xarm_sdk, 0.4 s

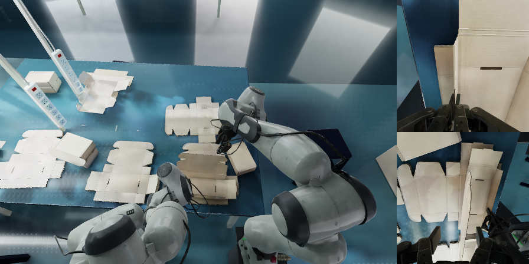R 389 -108 268, -20 35 -92, -98 -6 19, 60. L 220 21 53, 4 -29 -96, 100 -1 4, 3. Camera -138 -7 1170, 56 0 -83, 1 -100 1
right.set_servo_cartesian([388.6, -108.4, 267.7, 168.3, 20.6, -90.6])
right.set_gripper_position(576)
left.set_servo_cartesian([219.6, 21.2, 52.8, 177.5, 16.7, 88.5])
left.set_gripper_position(26)

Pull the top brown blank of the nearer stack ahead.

right.set_servo_cartesian([394.3, -101.5, 266.4, 167.8, 19.6, -94.1])
right.set_gripper_position(579)
left.set_servo_cartesian([228.2, 15.7, 53.7, 176.2, 17.4, 88.0])
left.set_gripper_position(3)
